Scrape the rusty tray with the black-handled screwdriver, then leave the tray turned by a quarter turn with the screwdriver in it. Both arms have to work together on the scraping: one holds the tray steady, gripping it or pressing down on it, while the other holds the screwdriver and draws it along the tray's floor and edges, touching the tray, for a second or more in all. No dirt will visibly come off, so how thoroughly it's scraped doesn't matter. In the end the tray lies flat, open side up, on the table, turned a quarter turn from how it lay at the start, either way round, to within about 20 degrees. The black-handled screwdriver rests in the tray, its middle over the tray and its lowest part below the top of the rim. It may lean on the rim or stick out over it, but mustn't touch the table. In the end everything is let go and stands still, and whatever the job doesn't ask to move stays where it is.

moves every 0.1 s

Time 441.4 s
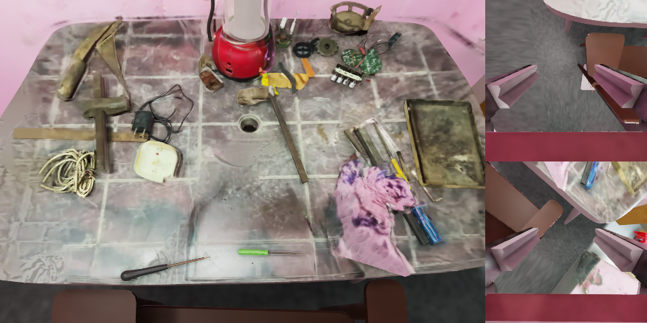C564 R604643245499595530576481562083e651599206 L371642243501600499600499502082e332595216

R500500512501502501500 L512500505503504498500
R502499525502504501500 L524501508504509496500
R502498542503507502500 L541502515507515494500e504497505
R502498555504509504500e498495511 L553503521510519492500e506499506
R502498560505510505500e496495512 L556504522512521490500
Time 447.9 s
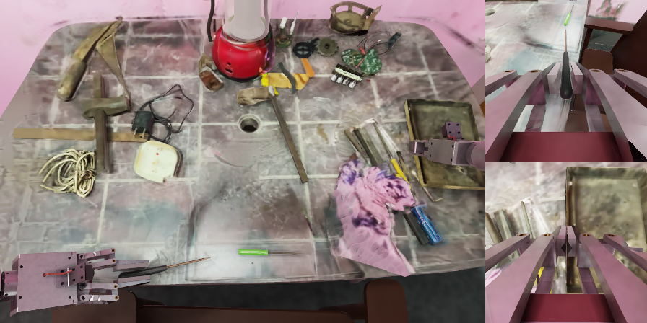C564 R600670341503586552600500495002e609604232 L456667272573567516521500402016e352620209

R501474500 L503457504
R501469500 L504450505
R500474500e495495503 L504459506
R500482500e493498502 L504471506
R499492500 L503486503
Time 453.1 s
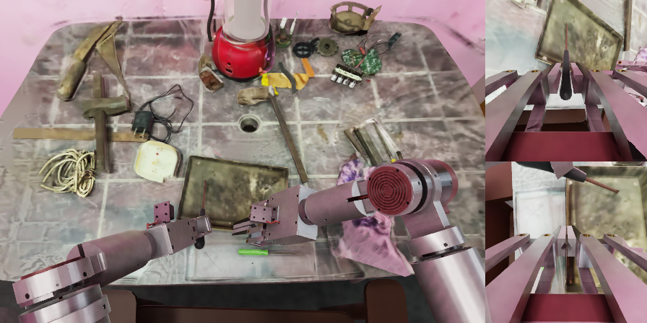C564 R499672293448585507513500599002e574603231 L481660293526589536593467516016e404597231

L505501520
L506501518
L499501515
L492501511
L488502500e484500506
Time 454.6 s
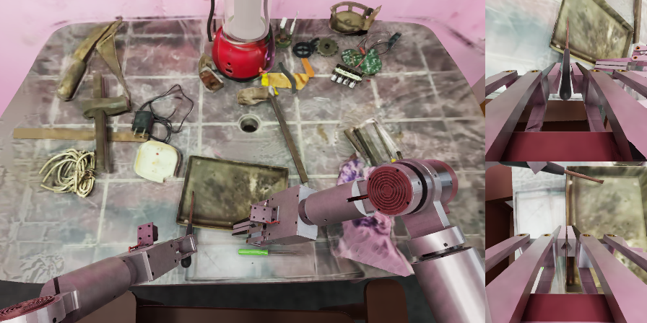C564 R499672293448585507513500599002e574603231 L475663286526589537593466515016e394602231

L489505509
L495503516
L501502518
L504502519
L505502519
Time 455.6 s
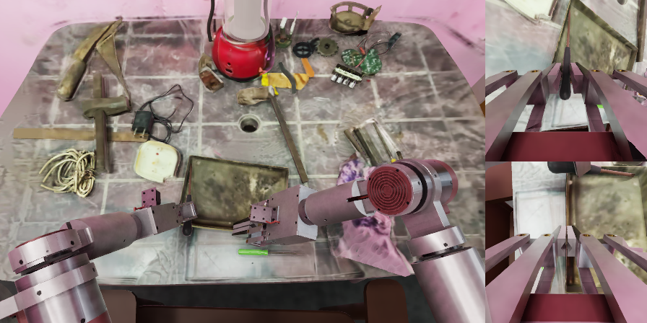C564 R499672293448585507513500599002e574603231 L474667301525589537593467516016e399597233

hold
hold
hold
L501499500501504501490
L502499499502508503490
L502498498503513505490
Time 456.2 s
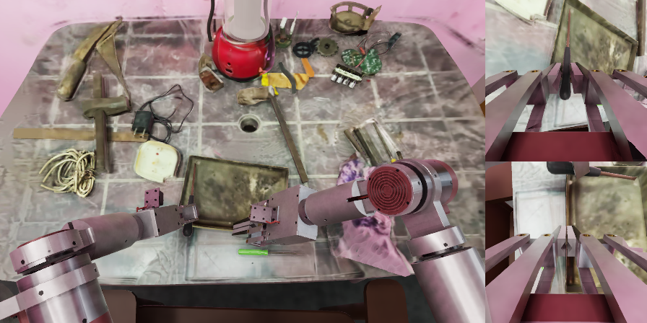C564 R499672293448585507513500599002e574603231 L475667301526589536595470507016e399596233

L502497498504517506490
L502497500504517505490
L503498501505517505490
L503498502506518505490
L503499503506518505490
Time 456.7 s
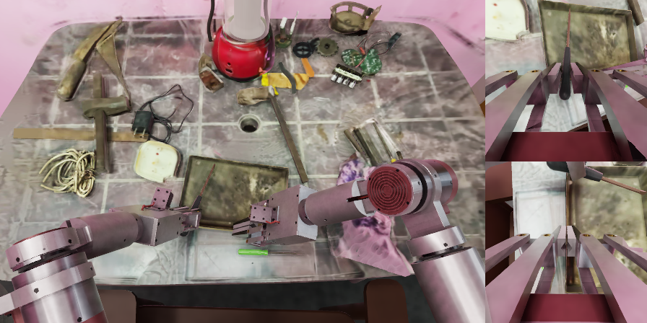C564 R499672293448585507513500599002e574603231 L476666301529589536594481471016e397595235

L503500505506517504490
L504500506507517504490
Re496502496 L504501507507517504490
Re495502496 L505502507507517503490
L505504509507517502490
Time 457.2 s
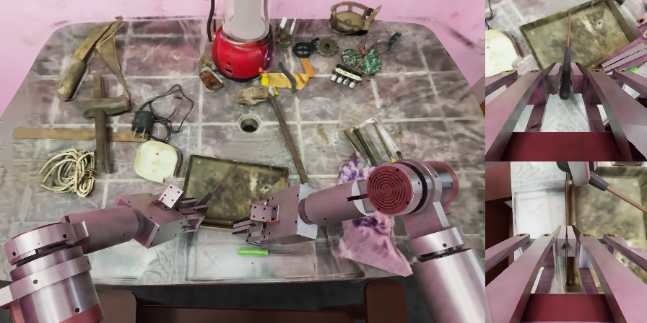C564 R499672293448585507513500599002e573603230 L479665303534586537582493443016e396594235

L505506511508517502490
L505510509506513502490
L505513507505510501490
L502511504503506500490
L501510500
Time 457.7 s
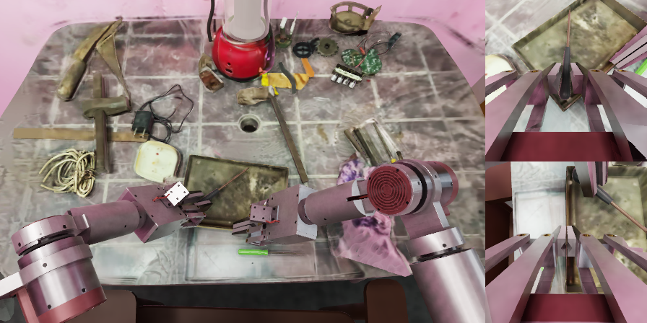C564 R499672293448585507513500599002e573603230 L481670308540583538567502425016e395596235

R500500500500500500520 L500505500500500500514
R500500500500500500520 L500502500500500500511
R500500500500500500516 L500500500500500500509
hold
hold
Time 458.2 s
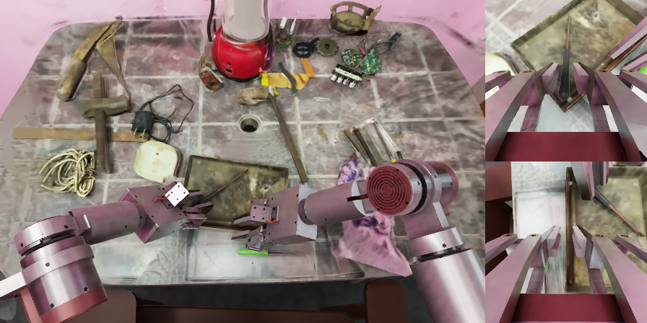C564 R499672293448585507513500599020e573603230 L481671308540583538567502425025e395596234

hold
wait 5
R501494499 L500494499
R501487499 L499488498
R504479496 L496479496
R506475492 L494473494
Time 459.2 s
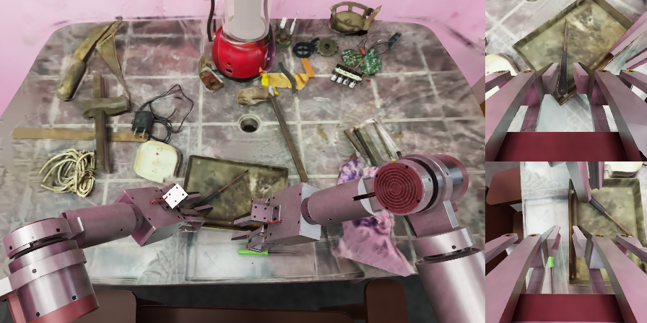C564 R499666292448585506513500599020e573603230 L481667306540584537566501425025e393595235

R513471485501500500505 L488469487
R518469479500500500505 L483467479
R522474474500500500510 L476471475500500501509
R524477471500500500508 L475476473500500501509
R526483467500500500511 L474481470500500500511
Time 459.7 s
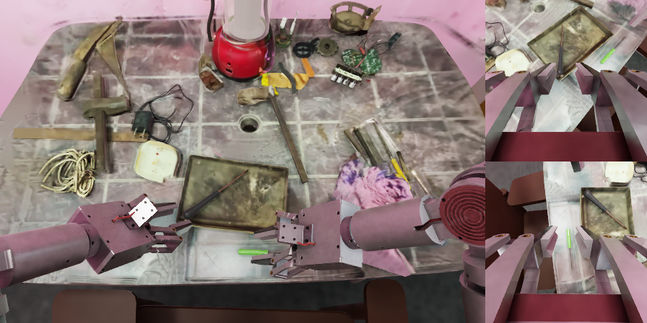C564 R509650279448585507513500599032e580611227 L472650292540584537566501425033e379593237

R527485467500500500507e510518487 L473484468500500500506
R521491475500500500507e506513489 L478490476500500500506
R513496484 L485495485
R507499491 L491498492
R503500497 L497500498
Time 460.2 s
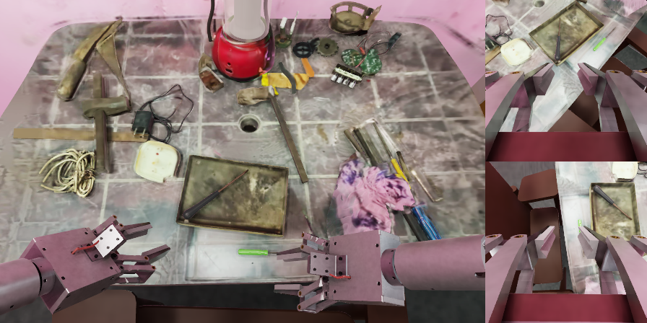C564 R516647269448585507513500599039e583616223 L464646283541584537566501425039e370595236

hold
hold
hold
hold
hold
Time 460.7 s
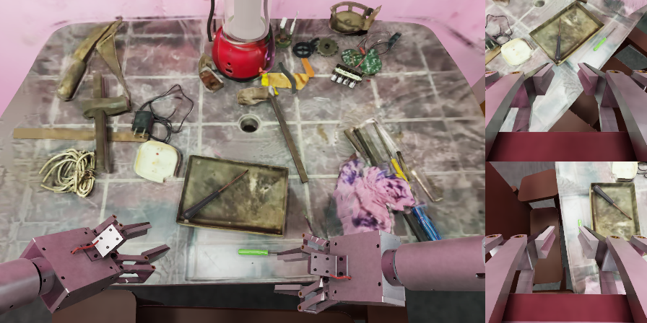C564 R516647269447585507513500599039e583616223 L464646283540584537566501425039e370595236

hold
hold
hold
hold
hold
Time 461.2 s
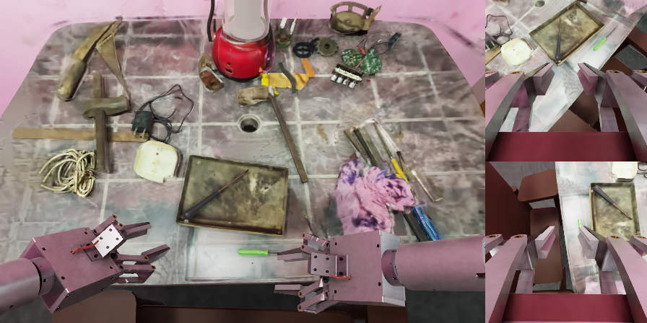C564 R516647269447585507513500599039e583616223 L464646283540584537566501425039e370595236

hold
hold
hold
hold
hold
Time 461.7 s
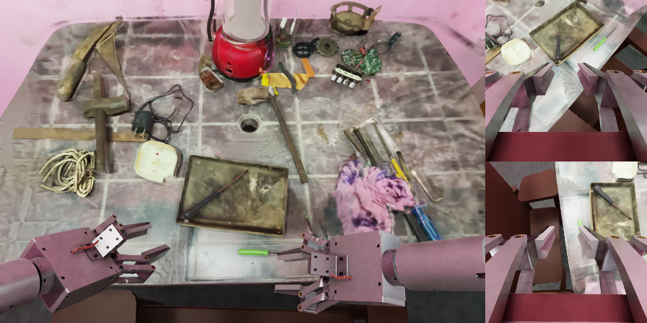C564 R516647269447585507513500599039e583616223 L464646283540584537566501425039e370595236

done
